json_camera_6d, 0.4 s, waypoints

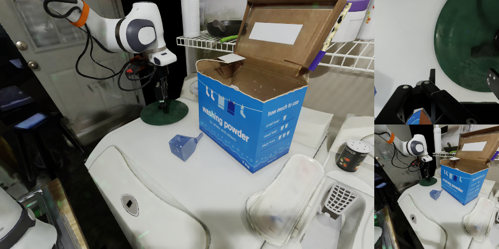R -97 -98 766, 9 80 59, 3 -59 81, 69. Camera 454, -7 -82 -57
{"arm": {"position": [-0.097, -0.098, 0.766], "rotation": [-0.995, 0.057, 0.083, 0.033, -0.591, 0.806], "gripper": 0.069}}

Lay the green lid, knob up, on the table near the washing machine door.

{"arm": {"position": [-0.116, -0.140, 0.844], "rotation": [-0.963, 0.203, -0.178, -0.261, -0.537, 0.802], "gripper": 0.070}}
